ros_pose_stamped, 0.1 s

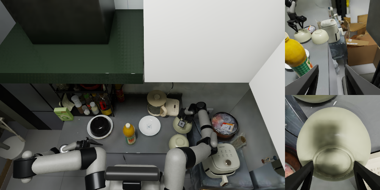R 476 -329 105, -1 0 -100, 49 87 -1, 59. L 203 225 279, -3 -97 -25, -99 7 -16, 39. Camera -108 -43 1290, 56 2 -83, 1 -100 -2
right_pose: {position: {x: 0.4758, y: -0.3286, z: 0.1048}, orientation: {x: -0.253, y: -0.968, z: 0.003, w: 0.005}}
right_gripper: {position: 0.0592}
left_pose: {position: {x: 0.2033, y: 0.2248, z: 0.2792}, orientation: {x: 0.503, y: -0.609, z: 0.462, w: 0.404}}
left_gripper: {position: 0.0391}

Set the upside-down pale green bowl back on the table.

right_pose: {position: {x: 0.4751, y: -0.3279, z: 0.1040}, orientation: {x: -0.250, y: -0.968, z: 0.003, w: 0.006}}
right_gripper: {position: 0.0562}
left_pose: {position: {x: 0.2044, y: 0.2336, z: 0.2796}, orientation: {x: 0.507, y: -0.615, z: 0.460, w: 0.390}}
left_gripper: {position: 0.0408}
